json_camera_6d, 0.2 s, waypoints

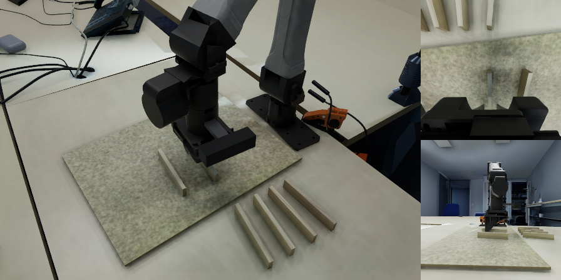R -33 13 671, 2 73 69, -87 35 -34, 29. Camera 496, -1 -73 -68
{"arm": {"position": [-0.033, 0.013, 0.671], "rotation": [0.487, 0.592, -0.643, -0.873, 0.349, -0.340], "gripper": 0.029}}

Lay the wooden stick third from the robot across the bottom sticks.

{"arm": {"position": [-0.004, -0.010, 0.622], "rotation": [0.485, 0.594, -0.642, -0.874, 0.353, -0.334], "gripper": 0.030}}
